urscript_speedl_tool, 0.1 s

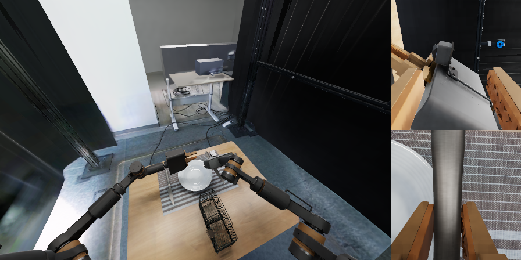R 95 633 467, -25 79 57, 92 1 39, 14. L -7 548 441, 92 0 38, 0 -100 0, 33. Base. Camera 741, 0 64 77, 100 0 0

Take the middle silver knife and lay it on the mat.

speedl(in_tool([-0.041, 0.199, 0.183, -0.18, 0.14, 0.10]), a=5) # right
rq_move(255) # right
speedl(in_tool([0.000, 0.000, 0.000, 0.00, 0.00, 0.00]), a=5) # left
rq_move(142) # left
set_base([0.000, 0.000, 0.00])
